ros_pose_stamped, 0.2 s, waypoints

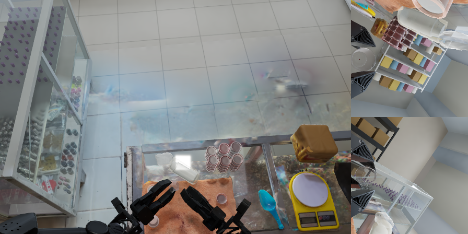R 356 -8 174, 69 72 -1, 41 -40 -82, 48. L 377 54 156, 69 -72 0, 35 34 87, 43. Camera 75 42 1258, 48 0 -88, 1 -100 1
right_pose: {position: {x: 0.3558, y: -0.0076, z: 0.1741}, orientation: {x: -0.708, y: 0.056, z: -0.444, w: 0.546}}
right_gripper: {position: 0.0478}
left_pose: {position: {x: 0.3775, y: 0.0536, z: 0.1561}, orientation: {x: 0.568, y: 0.419, z: 0.089, w: 0.703}}
left_gripper: {position: 0.0431}

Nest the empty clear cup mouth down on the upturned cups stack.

right_pose: {position: {x: 0.3578, y: -0.0102, z: 0.1749}, orientation: {x: -0.704, y: 0.071, z: -0.444, w: 0.550}}
right_gripper: {position: 0.0480}
left_pose: {position: {x: 0.3763, y: 0.0508, z: 0.1528}, orientation: {x: 0.554, y: 0.439, z: 0.078, w: 0.703}}
left_gripper: {position: 0.0398}
